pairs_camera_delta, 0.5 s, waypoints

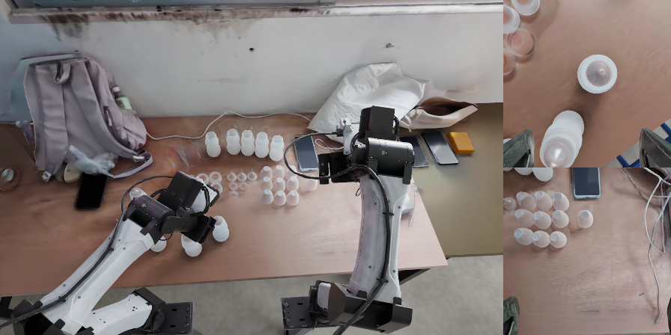R 222 5 722, 1 8 100, 100 -5 0, 98. L -137 146 803, 23 22 95, 84 44 -30, 69. Camera 933, -1 -55 -83

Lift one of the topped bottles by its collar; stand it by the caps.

L: position x=+12 y=+4 z=+6 rotation rx=+0.0 ry=+0.8 rz=+1.3 grip=-1
